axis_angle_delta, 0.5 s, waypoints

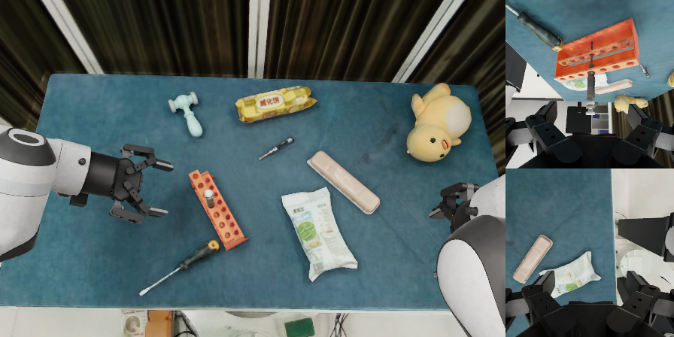R 333 -244 308, -1 1 -100, -100 0 1, 85. L 416 224 173, 6 -83 -55, 100 6 1, 85. Camera 191 56 886, 38 0 -93, 10 -99 4

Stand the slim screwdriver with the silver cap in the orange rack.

left position: -0.1 0.1 0.1; rotation: 0.45 0.85 -0.29 0.6; gripper: 8.5
